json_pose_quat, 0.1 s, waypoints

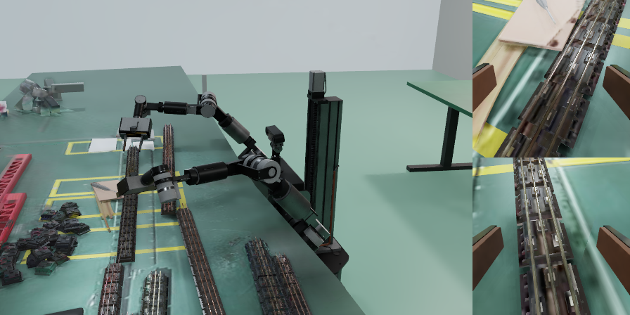R 703 -178 58, 21 79 -57, 97 -24 3, 64. L 731 325 59, 36 -74 -56, -92 -39 -8, 73. Base. Camera 726 2120 835, -20 -92 -34, -98 22 0
{"right": {"position": [0.703, -0.178, 0.058], "rotation": [0.277, -0.693, -0.553, -0.371], "gripper": 0.064}, "left": {"position": [0.731, 0.325, 0.059], "rotation": [0.229, 0.727, -0.504, 0.407], "gripper": 0.073}, "base": [0.000, 0.000, 0.000]}

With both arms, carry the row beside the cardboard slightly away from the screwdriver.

{"right": {"position": [0.703, -0.178, 0.053], "rotation": [0.277, -0.692, -0.553, -0.371]}, "left": {"position": [0.731, 0.325, 0.054], "rotation": [0.224, 0.730, -0.503, 0.406], "gripper": 0.074}, "base": [0.000, 0.000, 0.001]}
